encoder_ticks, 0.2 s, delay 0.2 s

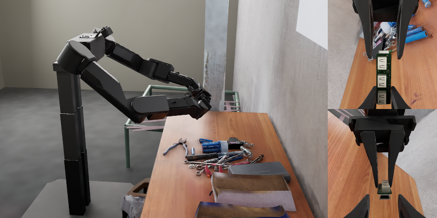R joints -53 8 49 -48 27 37 -37, 582 74 139, 20 95 -24, 71 3 70, 30. L joints 54 -28 -59 52 -14 -31 42, 595 124 123, 34 -90 -28, -71 -5 -71, 16. Camera 583 -1760 794, -11 93 -34, 99 11 0
1447,2134,2602,1499,2352,2471,1626,30,2661,1728,1372,2635,1886,1696,2529,16

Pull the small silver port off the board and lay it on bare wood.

1444,2133,2605,1505,2354,2470,1619,0,2661,1728,1371,2635,1885,1697,2529,0
